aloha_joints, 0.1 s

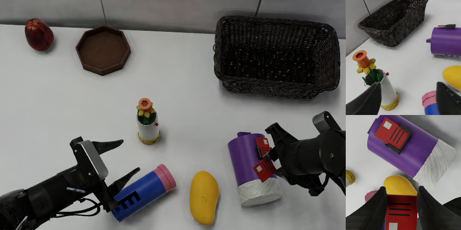R joints 15 81 -56 14 55 56, 278 -193 181, 20 28 -94, -70 -63 -33, 33. L joints -26 70 -21 46 -25 -16, 260 92 196, 60 -69 -41, -79 -58 -20, 55. Camera 16 -16 951, 41 3 -91, 7 -100 0
[-0.446, 1.222, -0.373, 0.806, -0.443, -0.274, 0.55, 0.260, 1.408, -0.983, 0.246, 0.965, 0.977, 0.33]

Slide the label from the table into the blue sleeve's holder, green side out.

[-0.369, 1.244, -0.400, 1.029, -0.597, -0.412, 0.50, 0.288, 1.441, -1.003, 0.331, 0.985, 1.028, 0.23]
